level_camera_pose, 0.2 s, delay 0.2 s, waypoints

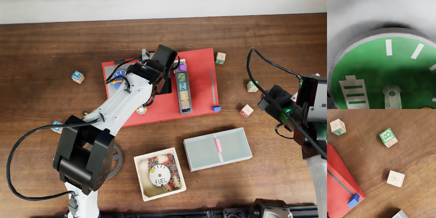R 310 665 269, 4 80 60, 84 30 -46, 88. L -34 806 394, -8 91 41, 99 3 11, 83. Camera 895, 1 93 36, 100 -1 0
R578666317504580560584530454088 L491701349492591541599503511083

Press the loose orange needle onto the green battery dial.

R578666317504580560583531454088 L492692348493590544599502512084
